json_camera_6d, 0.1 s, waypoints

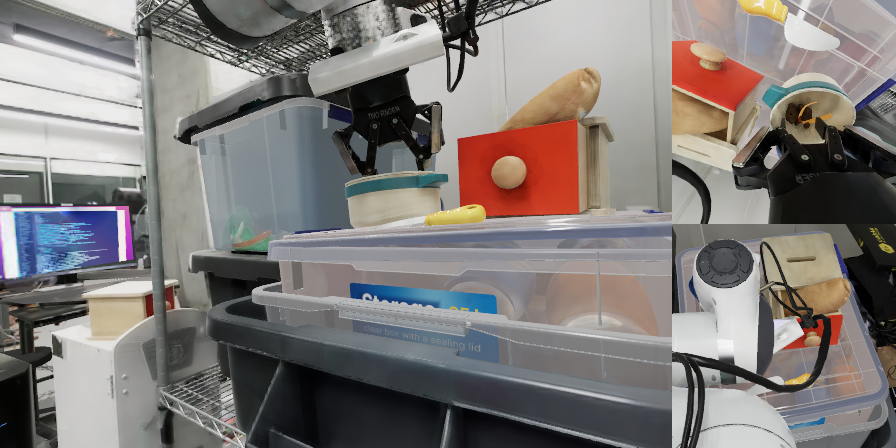R 88 -52 496, 29 89 35, -95 21 25, 53. Camera 269, -5 -100 -2
{"arm": {"position": [0.088, -0.052, 0.496], "rotation": [-0.147, 0.405, -0.902, -0.946, 0.209, 0.248], "gripper": 0.053}}

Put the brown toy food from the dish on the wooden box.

{"arm": {"position": [0.092, -0.033, 0.500], "rotation": [-0.140, 0.415, -0.899, -0.945, 0.217, 0.246], "gripper": 0.052}}
